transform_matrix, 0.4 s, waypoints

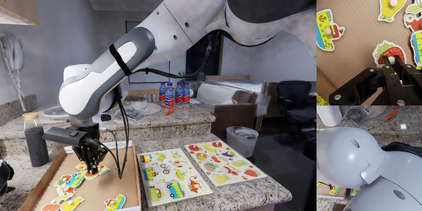R 523 421 72, 0 0 -100, 73 69 0, 12. Camera 10 421 413, 87 -43 -25, -44 -90 0
matrix: -0.688 0.725 0.002 0.523 0.725 0.688 -0.003 0.421 -0.004 0.000 -1.000 0.072; gripper: 0.012

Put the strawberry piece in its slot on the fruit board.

matrix: -0.698 0.716 -0.003 0.519 0.716 0.698 0.003 0.423 0.004 0.000 -1.000 0.082; gripper: 0.000
